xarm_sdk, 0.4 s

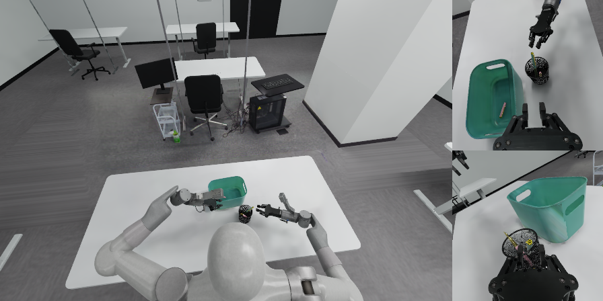R 422 -167 130, 37 91 -18, 86 -41 -30, 26. L 391 70 279, 23 -67 -70, -97 -11 -21, 19. Camera -74 37 1202, 68 -1 -73, -3 -100 -1
right.set_servo_cartesian([422.1, -166.8, 130.1, -120.2, -69.6, 6.3])
right.set_gripper_position(310)
left.set_servo_cartesian([391.4, 70.2, 278.9, -163.3, -42.6, -95.2])
left.set_gripper_position(232)

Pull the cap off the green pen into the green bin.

right.set_servo_cartesian([431.5, -135.7, 119.4, -119.9, -69.6, 6.2])
right.set_gripper_position(326)
left.set_servo_cartesian([391.4, 70.1, 278.9, -163.2, -42.6, -95.2])
left.set_gripper_position(244)
